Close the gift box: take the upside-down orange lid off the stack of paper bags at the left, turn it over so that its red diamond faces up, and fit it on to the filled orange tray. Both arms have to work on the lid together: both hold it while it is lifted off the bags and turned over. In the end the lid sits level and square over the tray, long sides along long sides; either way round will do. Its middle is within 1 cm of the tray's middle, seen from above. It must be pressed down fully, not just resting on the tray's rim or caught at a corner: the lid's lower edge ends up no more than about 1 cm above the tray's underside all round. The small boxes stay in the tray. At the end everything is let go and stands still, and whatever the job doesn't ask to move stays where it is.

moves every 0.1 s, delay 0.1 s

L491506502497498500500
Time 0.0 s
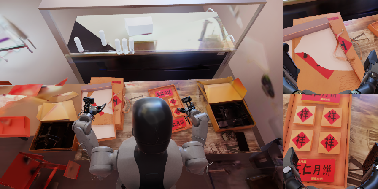C557 R591800413475560576594498533121e594792294 L422763403519527594598501480120e439790289

L482512504494496500500
L470519507492494500482
L463524509490493500482
L456528510489492500471
L453529511489492500480
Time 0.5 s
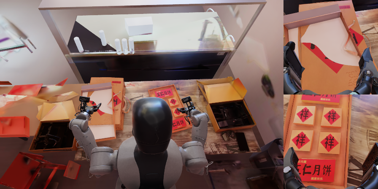C557 R591800413475560576594498533121e594792294 L409772405511540591599498489101e435788292

L451531511489491500470e474490511
L452531511489491501480e473489511
L453532510488491501471
L453531510488491500480
L458526509489492501488
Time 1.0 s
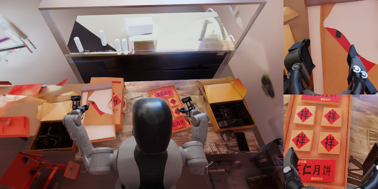C557 R591800413475560576594498533121e594792294 L383791411496560580600498507052e423783299

L465522508491492501500
L475516506493494500500
L482512505494496500500
L489505503497498500500e491494504
L497501502e494497499
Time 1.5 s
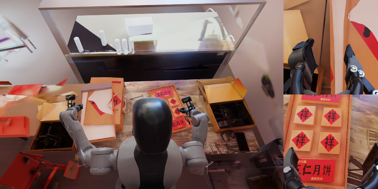C557 R591800413475560576594498533121e594792294 L370798413488569572599499517050e418779306

hold
hold
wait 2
L499507502
L499514504
L499522506
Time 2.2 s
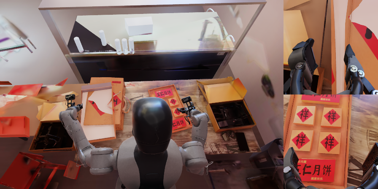C557 R591800413475560576594498533121e594792294 L370801414488568572599500517050e416779306

L500525508
L501521507
L501515505
L501509504
L502506503
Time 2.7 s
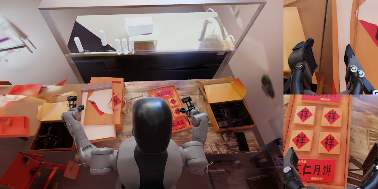C557 R591800413475560576594498533121e594792294 L369809417488569572599500517050e417779307

L501503502500500500460
L501502501500500500460
L501500501500500500462
L501500501500500500481
L501500501500500500495
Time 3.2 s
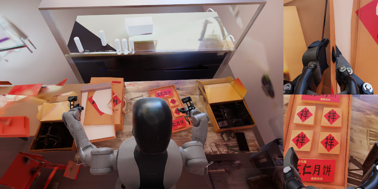C557 R591800413475560576594498533121e594793293 L369811417488569571599500517003e417779307

hold
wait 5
R496502498502498502500 L502500502500498500498
R492504497505496504500 L503500504500496500498
R489508493506493508500 L507500507500493500498
R486510491507491511500 L510500509500490500498
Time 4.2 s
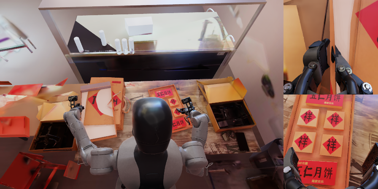C557 R589800413468554578593500538121e594793291 L370811418484569570598500522002e419779308

R486511490505490513500 L515499513500488500498
R484511489504489515500 L518499514500486500498
R485508491502488515500 L521498515500485500498
R485507492499488515500e526491501 L523499515500485500498
R486504494497488514500e533489505 L525498516500486500498
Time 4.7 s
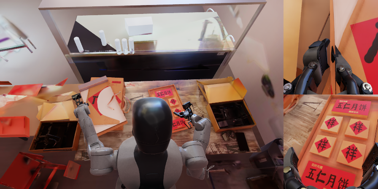C557 R579803408440535572580520557121e595792288 L376811424466570563588501547002e429782314

R485504493496487513500 L526499515500486500498
R483503495494487513500 L526499515501486500498
R482501497492488513500 L527499516500485500498
R481500499491489513500e524488519 L529499516500485500498
R478499499490489513500e521488521 L532499517500486499498
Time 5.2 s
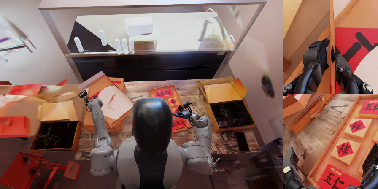C557 R569802405417520552554547569121e607787295 L389811431447569549568501573002e442780324

R476500500488490512500 L529499515500488499498
R473499501488491511500 L526499514500490499498
R469498502487492511500 L519499510500493500498
R465498503485493512500 L514499507500495500498
R460499505484495512500 L506499503e515494508
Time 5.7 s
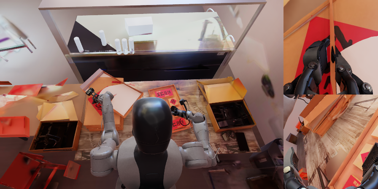C557 R556801405407512536533570563121e611785304 L399811436440570539555501584002e450775333

R455500505484497511500 L502499502e513496505
R450500505484499511500
R447500505484501511500
R445501505485503510500
R444502505485504509500
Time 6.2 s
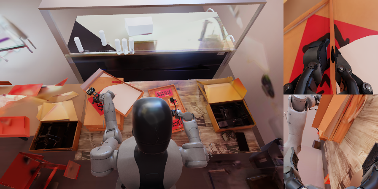C557 R533802408406504533518591538121e601789309 L401811437439570538554501584002e454774335

R444502504486505508500 Le507498502
R445503503487507508500 Le508498502
R445504502488508508500e458511489
R445506500488509508500e455509487
R451503501489509507500
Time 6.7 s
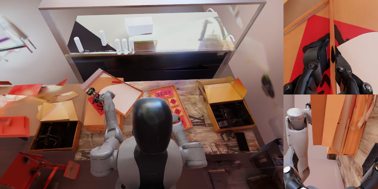C557 R507806411411502545509599513121e584794307 L400811437439570538554501584002e456774335

R457503499491508506500
R468502499494506505500
R475503498495504504500
R488503499497503502500
R495501498
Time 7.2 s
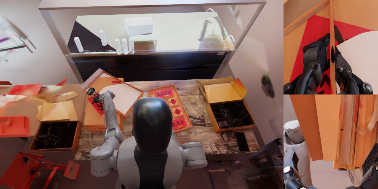C557 R491808411417501555502600500121e571795303 L400811437439570538554501584002e456774335

hold
hold
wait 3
R492500506
R485500511500500499500
R478498515
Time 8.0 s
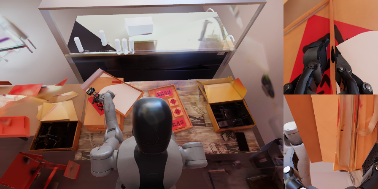C557 R488808413417502556502600500121e568795305 L400811437439570538554501584002e456774335

R476498518
R478498516500499499500
R482498513
R488499509500499500460
R491500506500499500460
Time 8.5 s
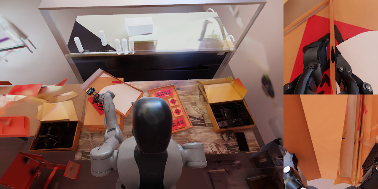C557 R480808420417503555503600499115e563793312 L400811437439570538554501584002e456774335

R495500504500500500460
R496499502500500500460
R498500501500500500460 Le505498501
R498500501500500500460 Le505498502
R499501501500500500460
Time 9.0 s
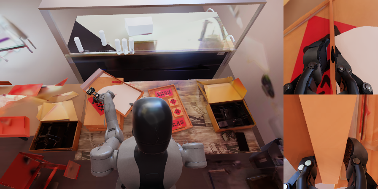C557 R477807421417503555503600500041e562792314 L400811437439569538554501584002e457773335

R500501500500500499461
R500496500500500499461 L502496500
R500492500500500500461 L502492500
R500481500503500499490 L503483501502500498498
R500473500505500497490 L503477501505500497498
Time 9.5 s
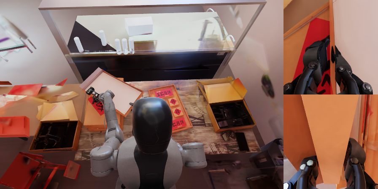C557 R477805421417503555503600500040e562792314 L400808437439569538553500585002e457773335

R500466500510500495490 L503474502510501495498
R500466498513499493490 L503477501513501493498
R498469497516499492490 L502482500515500492498
R497471497518500492490 L502485502517500491498
R496474496518500491490 L501490503517501491498
